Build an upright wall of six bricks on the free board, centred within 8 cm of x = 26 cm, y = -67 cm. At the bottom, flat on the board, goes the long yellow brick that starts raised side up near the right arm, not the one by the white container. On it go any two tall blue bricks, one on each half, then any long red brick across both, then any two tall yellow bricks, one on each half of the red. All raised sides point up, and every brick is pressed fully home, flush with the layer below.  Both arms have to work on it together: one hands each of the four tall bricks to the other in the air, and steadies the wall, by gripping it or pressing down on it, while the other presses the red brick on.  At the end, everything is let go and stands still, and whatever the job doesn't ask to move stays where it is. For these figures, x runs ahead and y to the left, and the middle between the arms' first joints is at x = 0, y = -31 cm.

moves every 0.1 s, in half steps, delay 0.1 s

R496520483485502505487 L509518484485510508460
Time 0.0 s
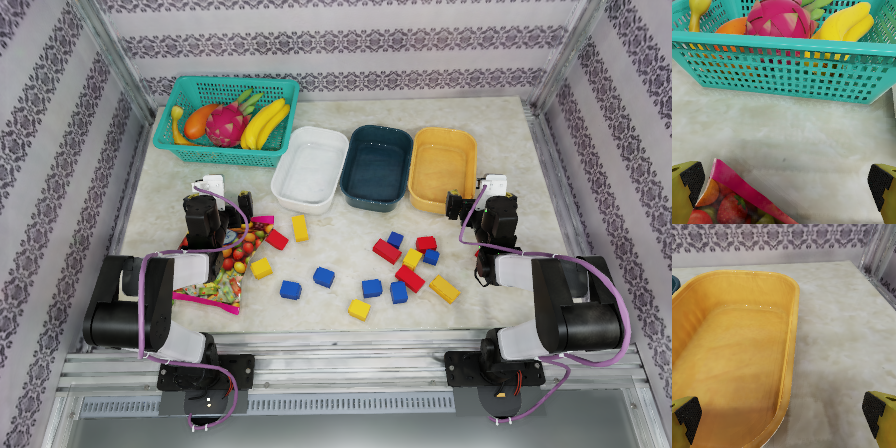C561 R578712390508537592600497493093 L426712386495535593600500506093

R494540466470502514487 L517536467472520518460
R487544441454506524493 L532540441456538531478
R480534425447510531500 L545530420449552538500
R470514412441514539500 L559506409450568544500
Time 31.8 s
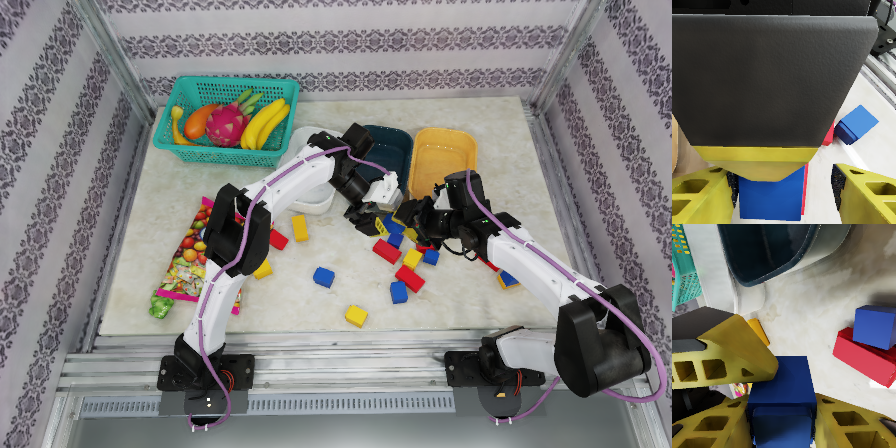C561 R530704364434566536557575468031 L528703363570558458451496413052

R573482457486514486490 L487486512505490510500
R607484460487528476490 L496488507511480515500
R630492464484538466490 L503486503515470516500
R648508465478546458490 L522490487518458516500
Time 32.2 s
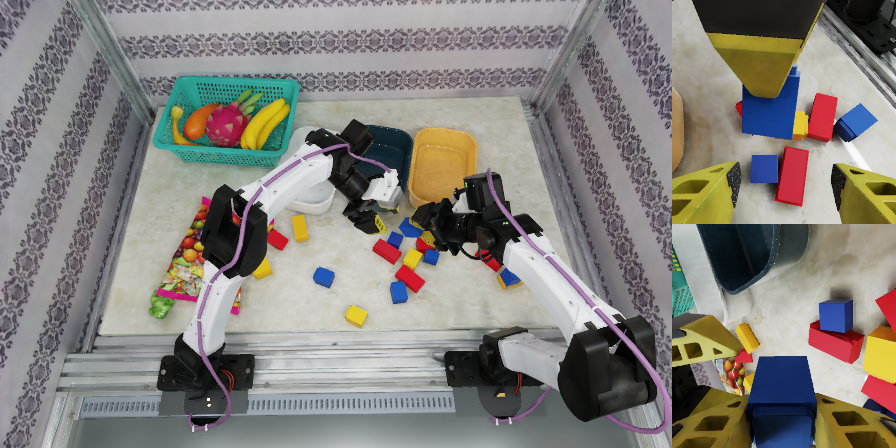C561 R544700361444572541557569456031 L527701363569563464457496410052

R656518465472548455490 L542496478524450512500
R659526462468548454490 L561504468523442504500
R660526460464548453490 L571506466524436497500
R658524459461546456490 L574504468519430484500
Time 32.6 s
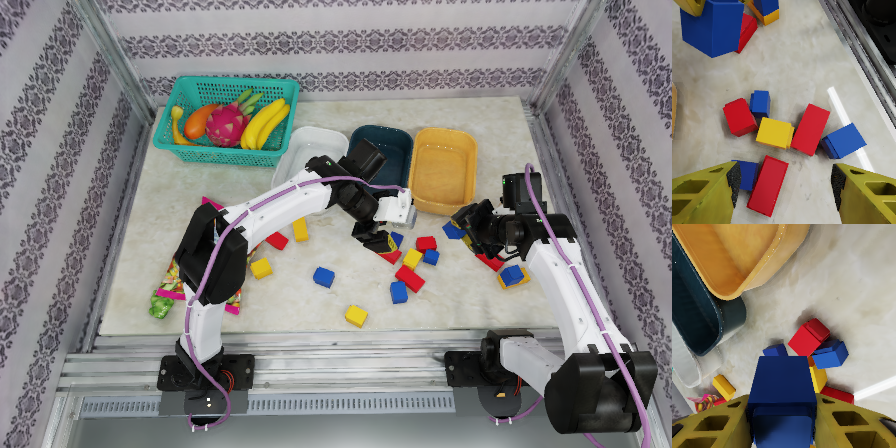C561 R565701359467584544554555436031 L531700352568570479471500404052

R657526460457544458490 L577494474516426472500
R653532462454542461490 L573490478511426459500
R642532463455538467490 L569482480507428451500
R616538465458528475490 L564480483504434449500
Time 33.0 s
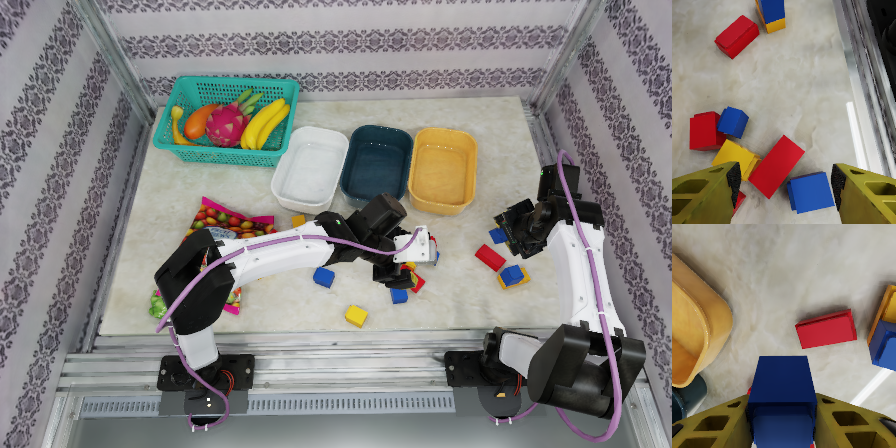C561 R590704357494594534541533415031 L539705337573568500496504400052

R595544465462522480490 L559476487503440447500
R559554461467512490490 L551472493500450450500
R536558460470506495490 L539472497499458455500
R518552463474502499490 L530474507501466462500
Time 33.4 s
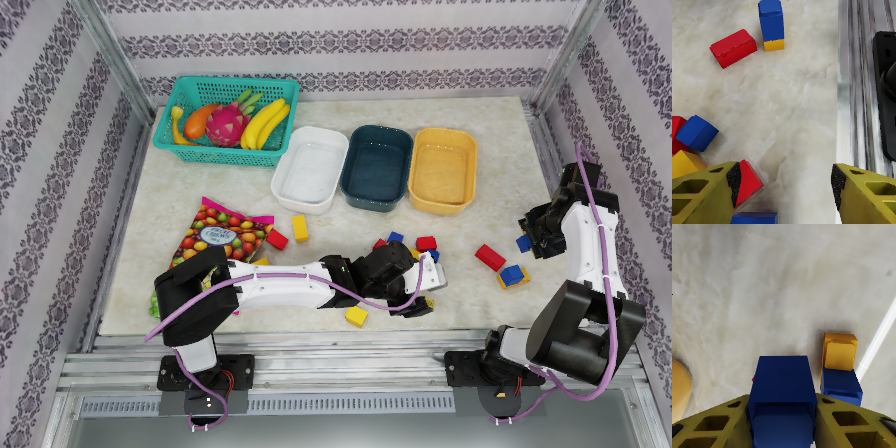C561 R604710355504598520532517407031 L544709327580558514516501401052

R508554462476500501490 L522480511502474470500
R504546464479500500490 L517484514504480477500
R503536469484500500490 L513488519504484483500
R504526474488500498490 L510494519504486485500
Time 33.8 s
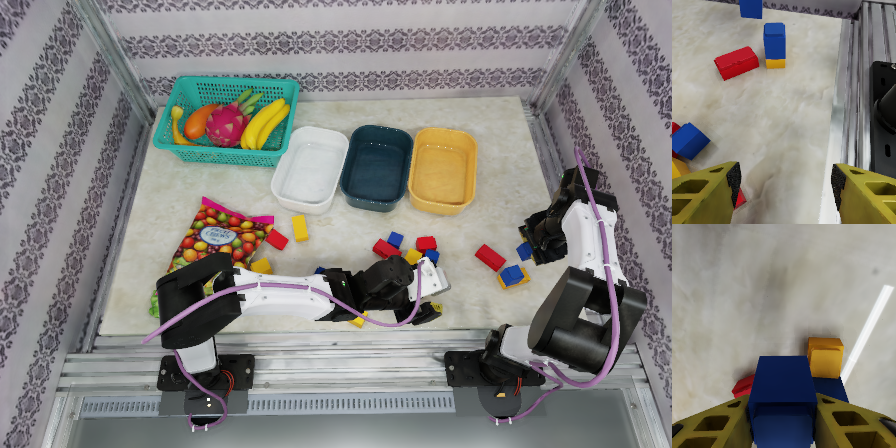C561 R605715353503599513531511406031 L547708324584551520524497403052

R505522475488500498490 L507496519505488488500
R504520477488498498490 L506498518506488490500
R504520477488498498490 L504500517505490491500
R504520477488500498490 L504500517505490491500
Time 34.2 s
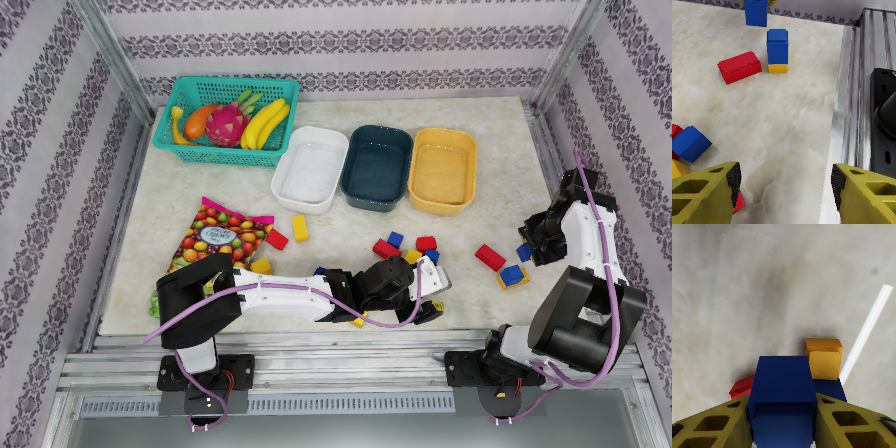C561 R605716352504599513531511406031 L547707325584550521526497403052

R503518479490500499490 L505500515505492491500
R503512484493500499490 L508496512505494491500
R501506490 L508498509504496493500
R500502494 L507502504
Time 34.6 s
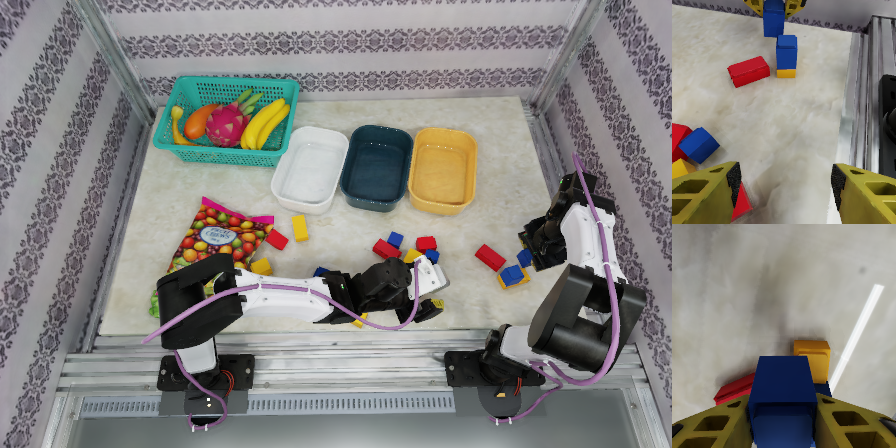C561 R606718350504599509531507405031 L547707326585546525529498404052

L503506500
L501508498
L500504497
L500504497
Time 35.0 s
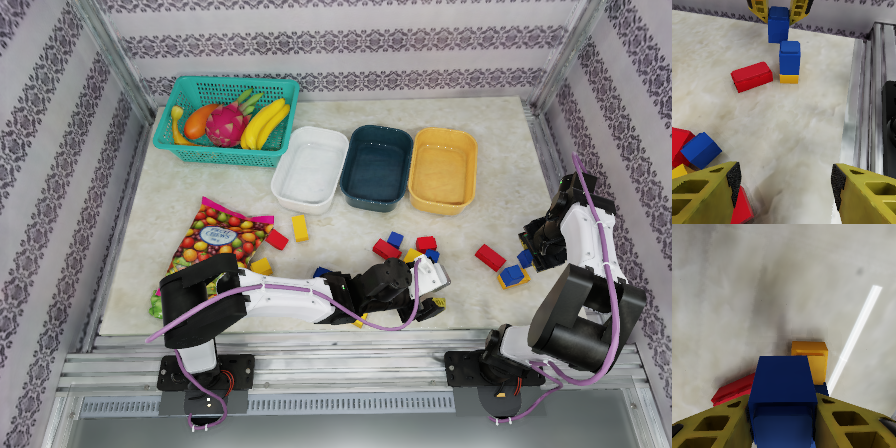C561 R606718350505599509532507405031 L548707327585545526530499405052

L498504499
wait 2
R498504499499500502490
R498506496496500502490
R498514487495502503490
R497520482492502504490
R497524479490502505490
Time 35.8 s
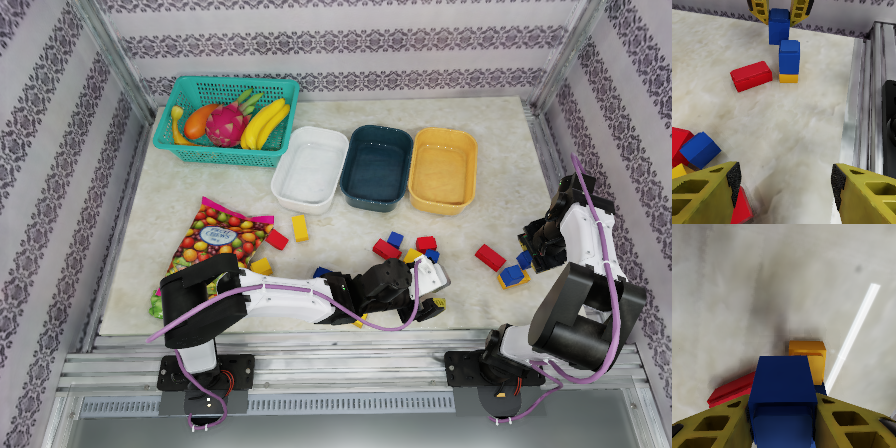C561 R606720348503600506531505405031 L548707327585545526530499405052

R498522480490502505490
R499516486492502504490
R499512489495502503490
R500506494
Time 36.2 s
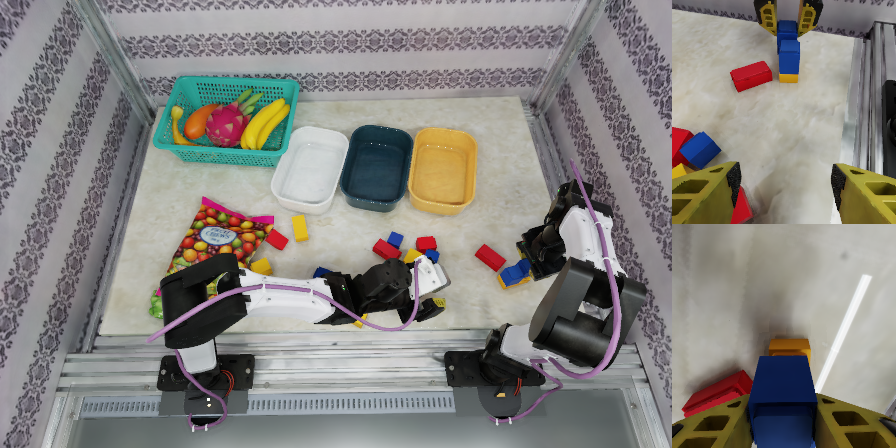C561 R605723346502600502530501405031 L548707327585545526530499405052

R498502496
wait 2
R498506499497500500490
R498510496495500503490
R497514495492500504490
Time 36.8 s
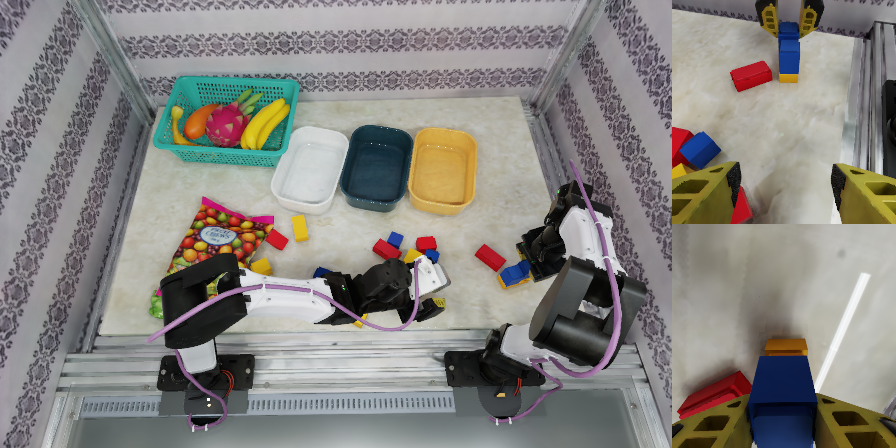C561 R605724345501600500530500405031 L548707327585545526530499405052

R497514495492500504490
R498512496493500502490
R498514496492500504490
R495518490492500504490
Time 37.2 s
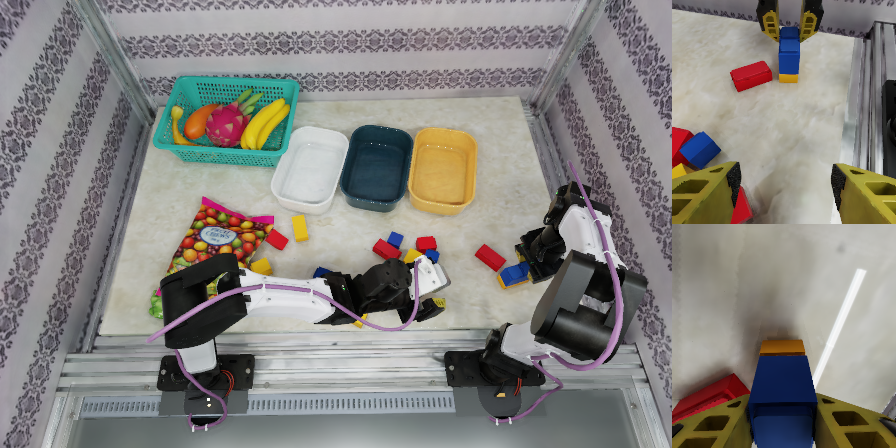C561 R605725345500600498530498405031 L548707327585545526530499405052

R493518486490500505490
R491522482490500505490
R488526477488500505490
R488528477486500507490
R488528474486500507490
R488528474486500507490
R488528474486500507490
R491520482490500505490
R493512489495500503490
R495506493496500502490
R498500499500500500490
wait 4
R498500499499500502520
R498500499499500502520
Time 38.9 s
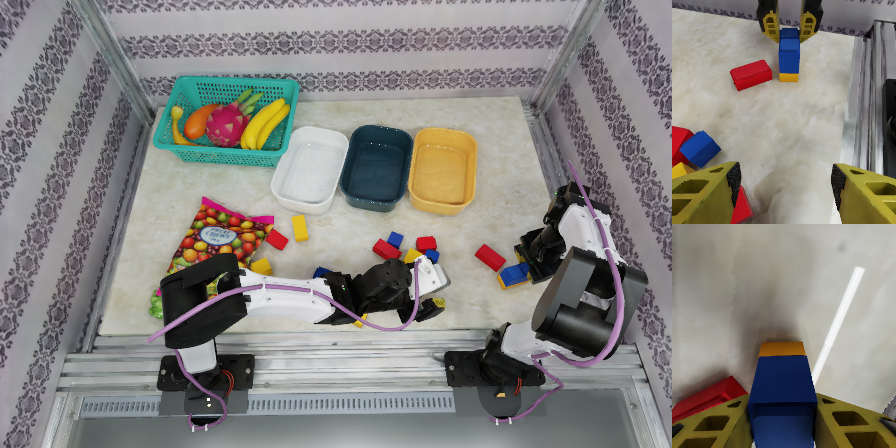C561 R605726345499600497530497405031 L548707327585545526530499405052

R498500499499500502518
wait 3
R495490490496498502500
R492480485492498504500
R490460487493486502500
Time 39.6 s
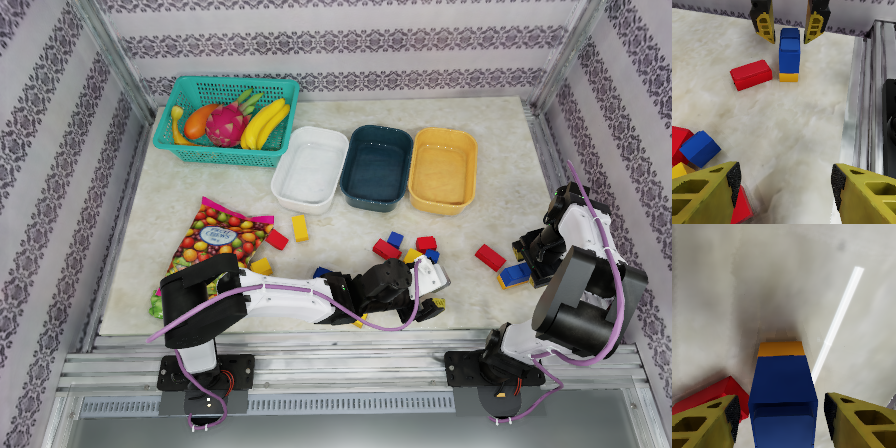C561 R605726344498600495530496405049 L548707327585545526530499405052

R492442494496472502500
R492436512501444498500
R490436521503422497500
R481452523503396497500
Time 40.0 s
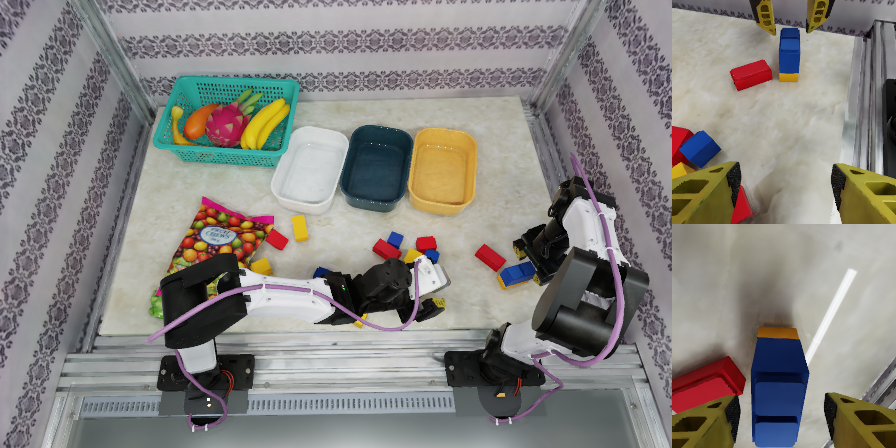C561 R604721344498600494543495410049 L548707327585545526530499405052

R475466521498380499500
R472478518496370499500
R472482521493366499500
R472486524493362499500
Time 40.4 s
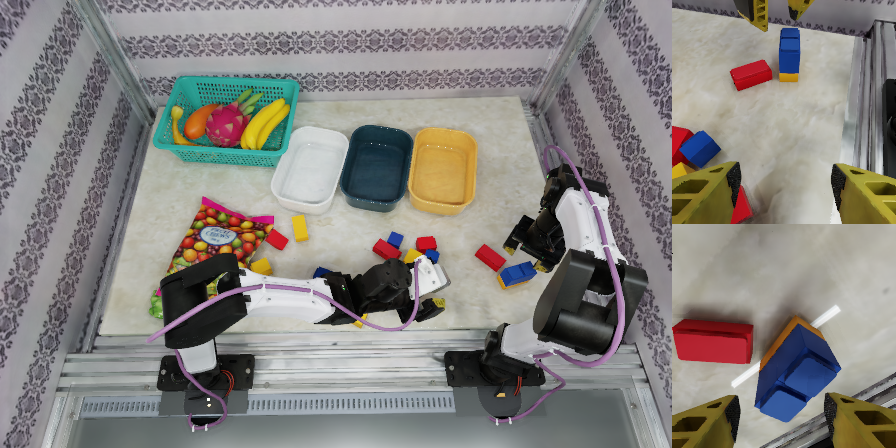C561 R599717348502600494585495447049 L548707327585545526530499405052

R471486525493362499500
R471486525492362501500
R472486526492362501500
R475486526492374501500
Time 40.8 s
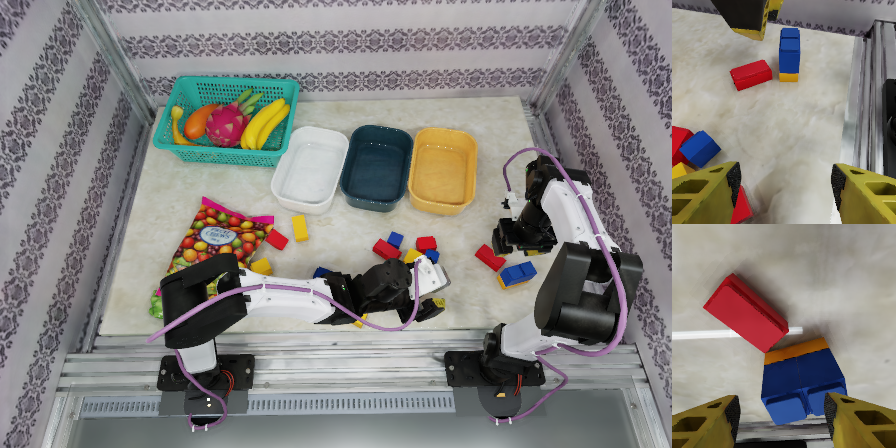C561 R592717350506600493598496520049 L548707327585545526530499405052

R475486523493386502500
R478486520493410502500
R480486517494432500500
R487488512497456500500
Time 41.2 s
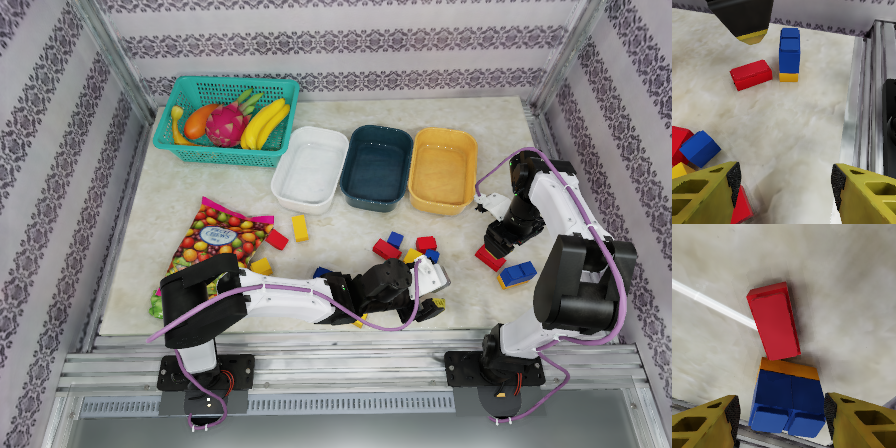C561 R589717352508599493578498563049 L548707327585545526530499405052

R492488506497472500500
R495488503500484500500
R495488503500490500500
R493488505500494500500
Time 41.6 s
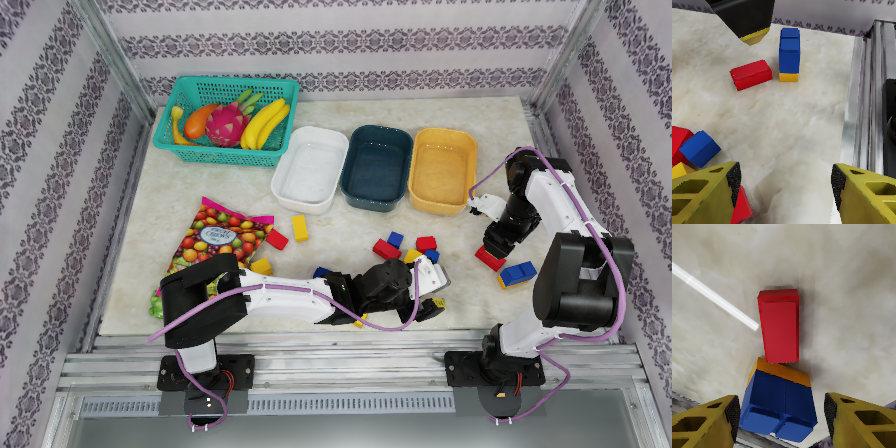C561 R589717353509599493571499570049 L548707327585545526530499405052

R493488505
R495488503
R497494500
hold
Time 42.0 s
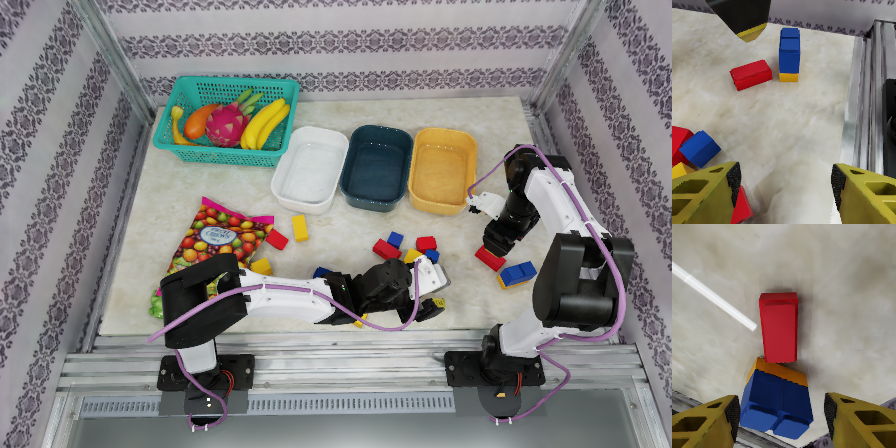C561 R588715353509599493570498572049 L548707327585545526530499405052

hold
hold
hold
hold
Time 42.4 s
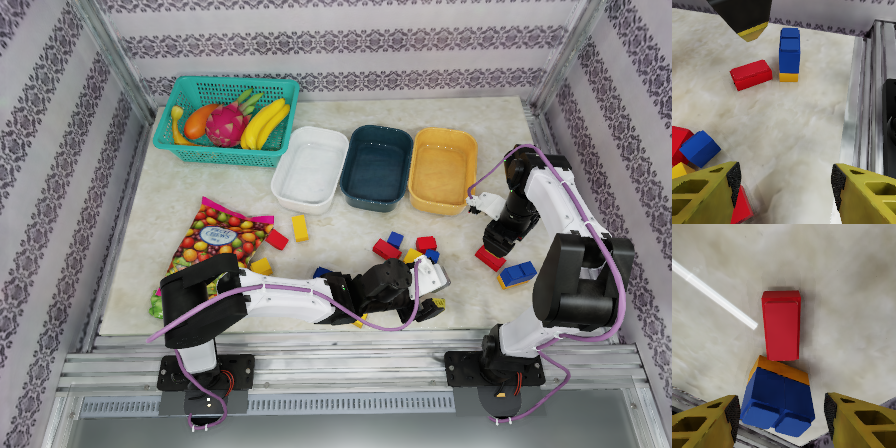C561 R588715353509599493570499572049 L548707327585545526530499405052

R500516513506500500500
R498532524510498498500
R496562523510498498500
R494588519508498499500
R498594509504500501500
R499586510506500500500
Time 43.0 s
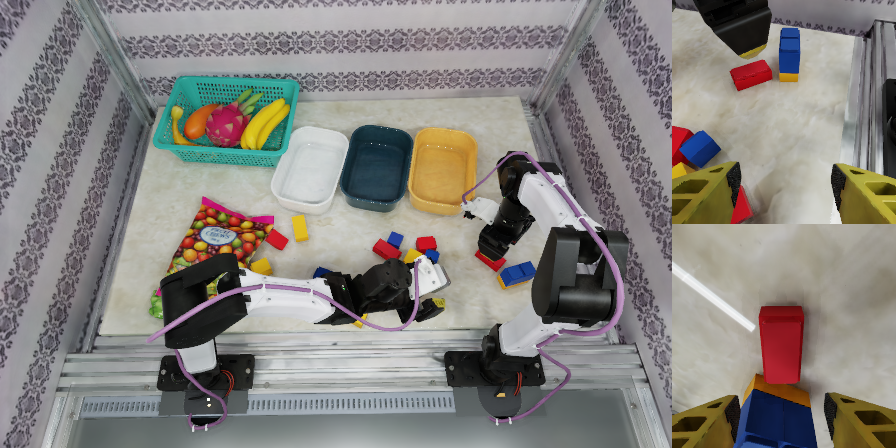C561 R587723353509599493568499573049 L548707327585545526530499405052

R499566510506500500500
R499554507
R500540506
R500530503504502501500
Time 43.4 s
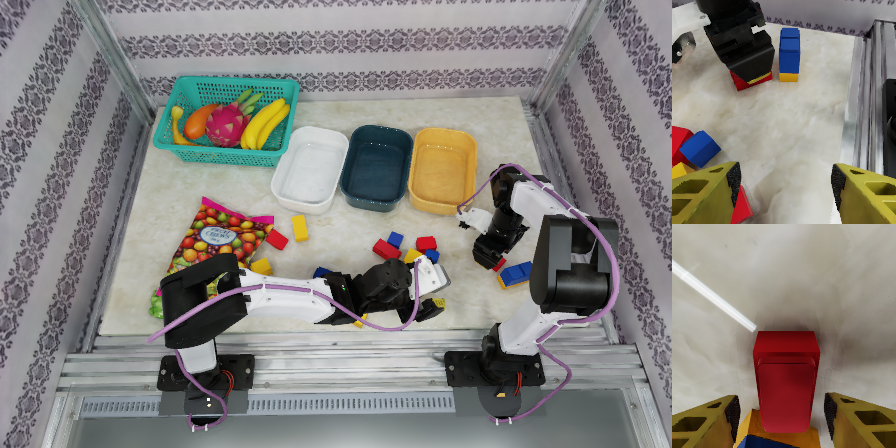C561 R587733353509599492568500573049 L548707327585545526530499405052

R500520503
R500516500
R500514500
R500514500
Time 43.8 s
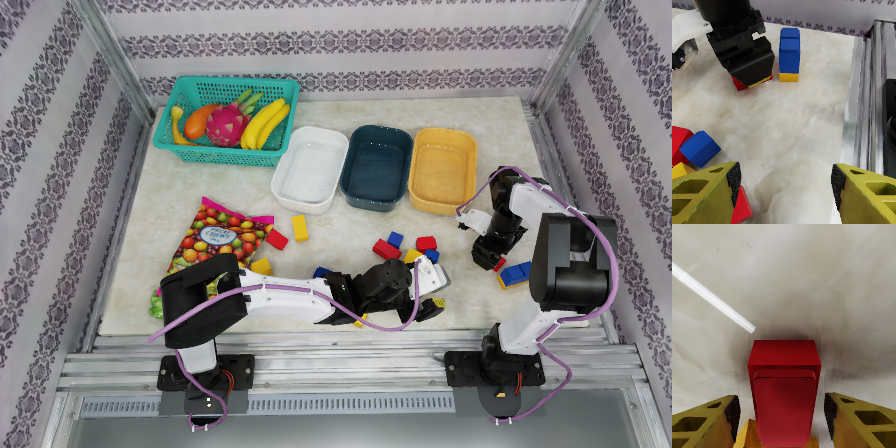C561 R587734353509599492568499573049 L548707327585545526530499405052

R498514499
R500512497
R500508500
hold
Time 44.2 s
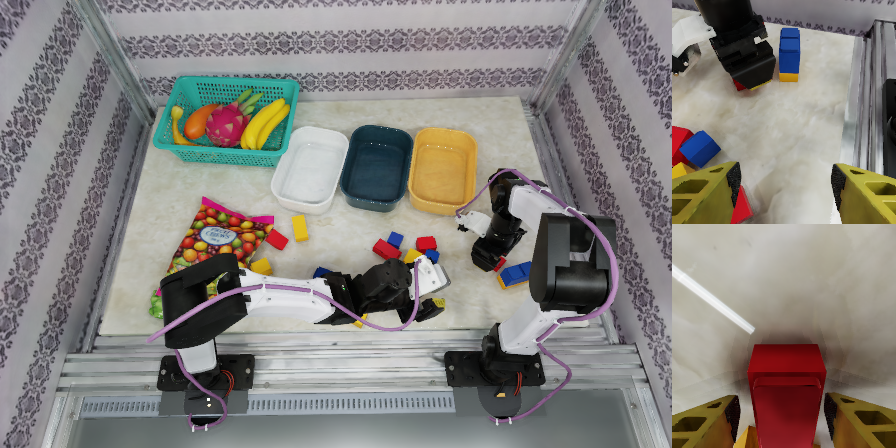C561 R587735353509599493568499573049 L548707327585545526530499405052

hold
hold
hold
hold
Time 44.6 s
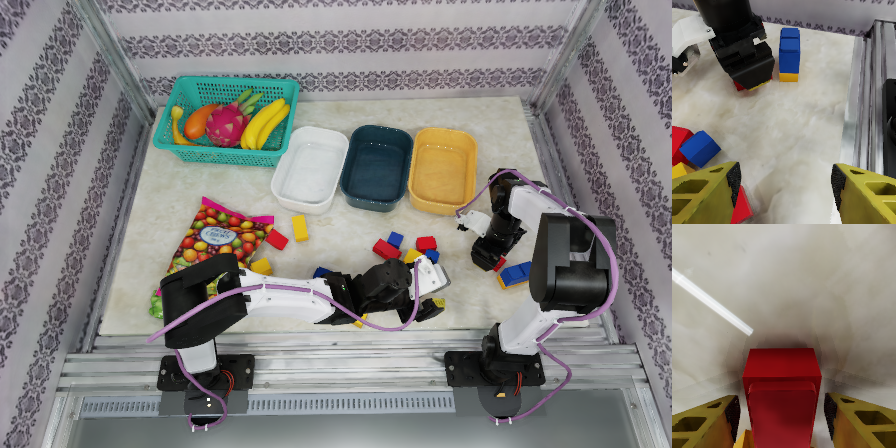C561 R587736354509599494568498573049 L548707327585545526530499405052

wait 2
R500500497500500500460
R500500497500500500460
R498498499500500500469
R498498499500500500470
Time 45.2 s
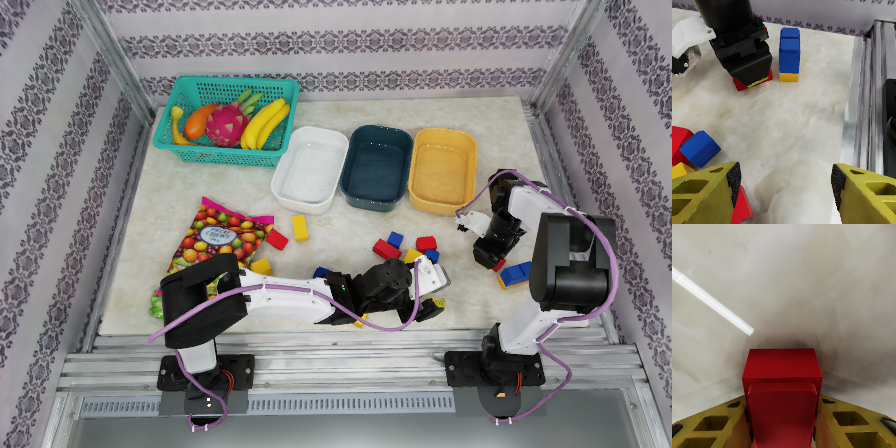C561 R587736354509599494568498573031 L548707327585545526530499405052

R498498499500500500470
hold
R499488492496500499490 L507498501500500497508
R499478486492500501490 L513496503500500497508
R498454487492506501490 L525496508502500494500
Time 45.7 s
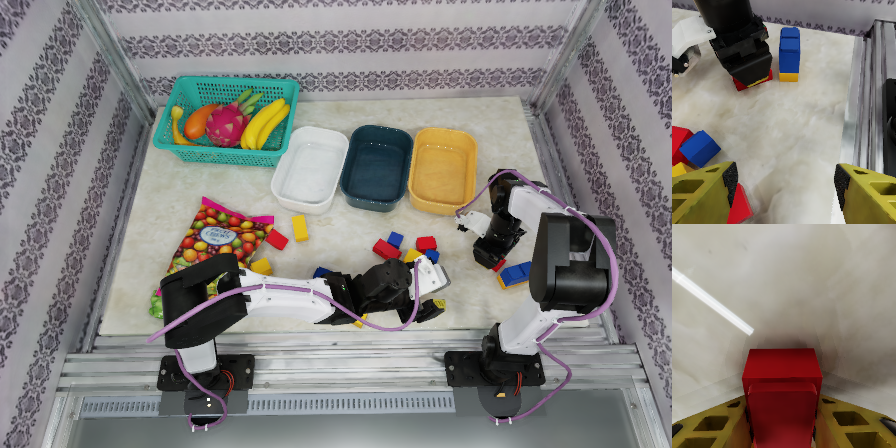C561 R587736353509599493568499573031 L548708327585546526530499405059

R495430490492510501490 L537492513503500490500
R499408507503530500490 L554482517506502484500
R504398514511550499490 L571468521507502477500
R514402502516578500490 L587460527509502471500
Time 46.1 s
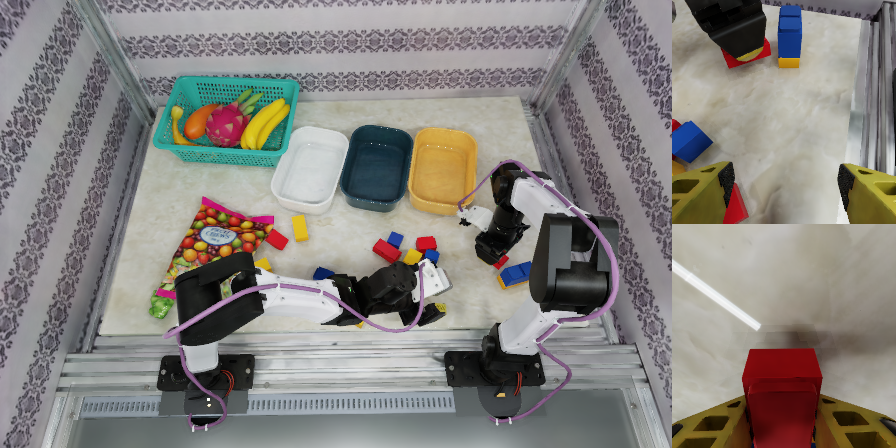C561 R587729354509599490573500568031 L550714327584549526530499405059

R523410491517600501490 L594460528507502470500
R532424480517616504490 L596466529509502471500
R535430477519626506490 L595470531509502471500
R534436479520630507490 L590474530508502472500
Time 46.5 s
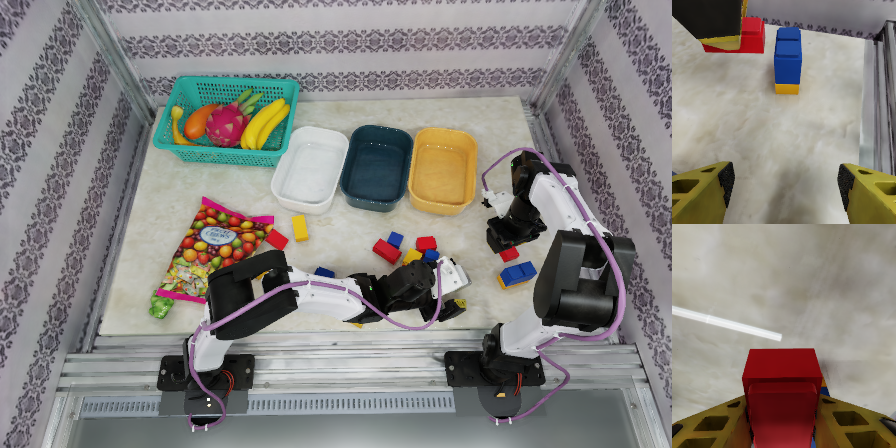C561 R591719354506600495596495528031 L562716331587542526530499405059

R534438482522632508490 L585478530508502475500
R534444482523632509490 L576480528507502477500
R535450480522632511490 L572482527507502480500
R537454479521630512490 L563484525506502481500
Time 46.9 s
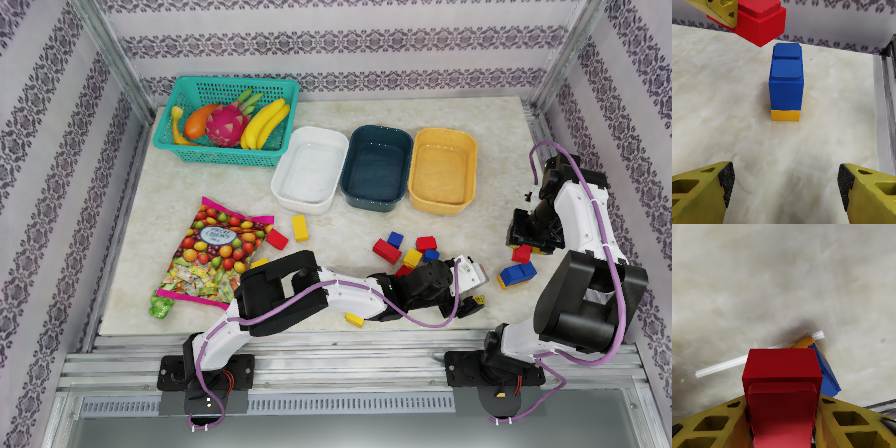C561 R600711352502600503590499456031 L574721334589537527530498404059

R536460476520628514490 L557486522506502484500
R528474476515612513490 L548486517504502485500
R519484477512598513490 L544486516504502485500
R501502483505570512490 L537484515503502487500
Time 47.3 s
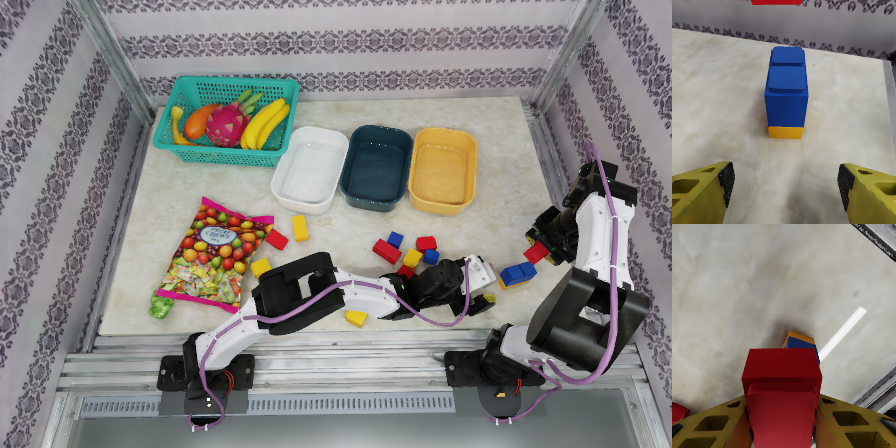C561 R607708348500600509551507414031 L580724336589536527530498404059

R493514489501550511490 L534482513503502487500
R485518496498528509490 L528478513505502488500
R486520501498516506490 L525476511505502488500
R492512506500508503490 L522474511505502488500
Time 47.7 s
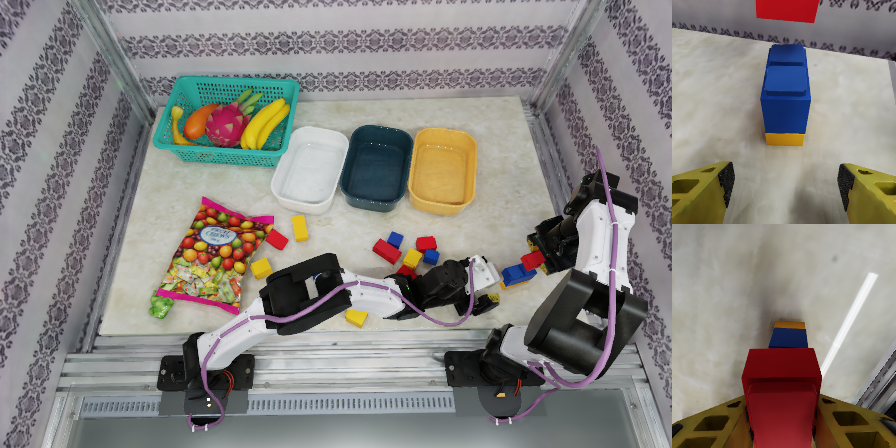C561 R606712345496600505532506406031 L582726337590535527530498404059

R495510509 L519474511505502488500
R498504512 L518474510505502488500
R500500513 L518472510505502488500
R500498513 L518472510505502488500
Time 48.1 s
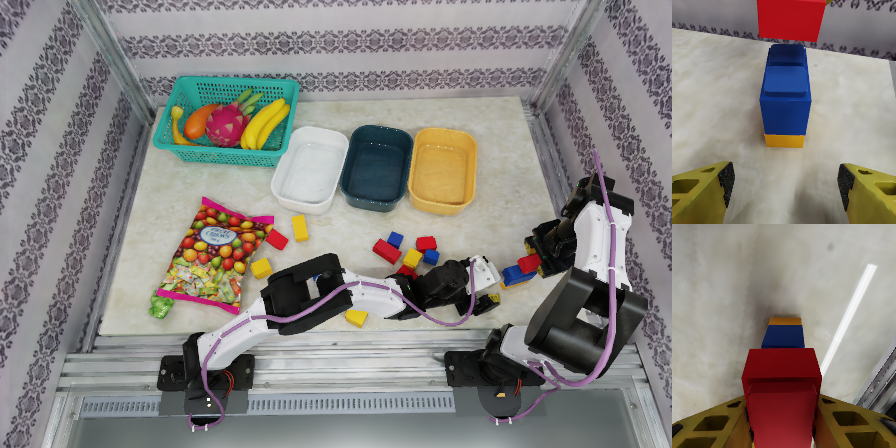C561 R605713344495600504530505405031 L582726337590535527530498404059

R500496513 L518472510505502488500
R500496513 L515474507503502490500
R500496513 L509482505504502493500
R501496511 L504490501
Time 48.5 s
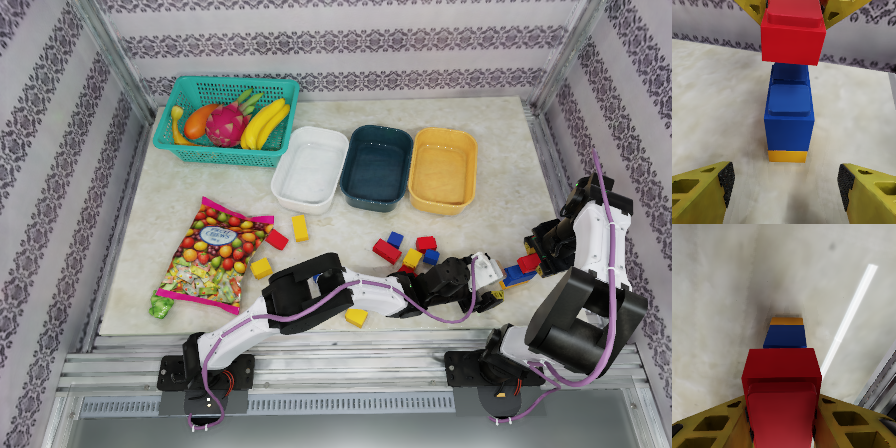C561 R605713345495600505531506405031 L584723338591530527529498404059

R501496508
R503496505
R502496504
R502498504
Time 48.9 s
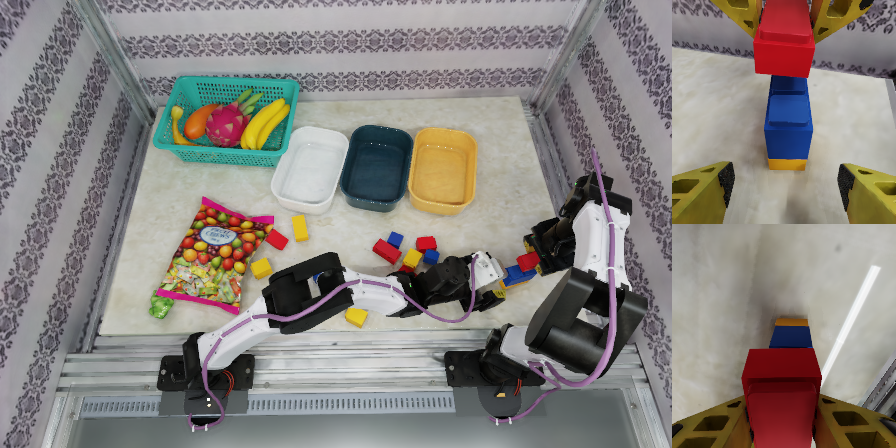C561 R605713346496600506531507405031 L584722338592529527529499404059

R503498503
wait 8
L506508500
L512516502497502503500
L529526506
L538534511498502506500
L538534511498502506500
L531532510496502507500
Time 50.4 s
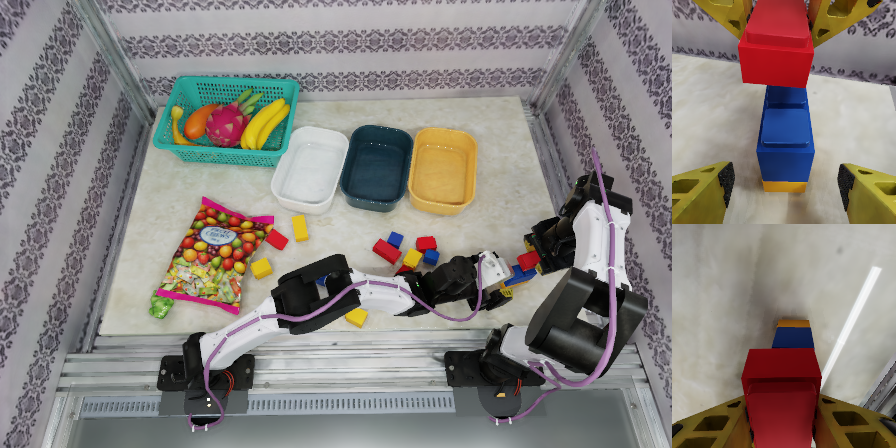C561 R605713346496600506531507405031 L590724340593527526528499404059

L519524508496500507500
L510516506498500506500
L502514504498500506500
L497516503496500507500
